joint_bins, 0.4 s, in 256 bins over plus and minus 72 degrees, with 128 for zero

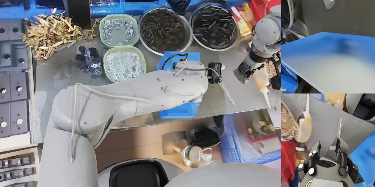R joints 28 -59 -70 -79 -142 0 -58, 377 -355 92, -29 -12 -95, -37 93 0, 49. L joints 18 -93 11 -68 54 -10 -50, 423 -134 49, 38 -27 -89, -90 12 -42, 27. Camera 177 187 877, 22 -19 -96, -16 -97 16

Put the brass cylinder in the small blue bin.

128 128 128 128 128 128 128 104 129 128 129 128 129 129 129 88
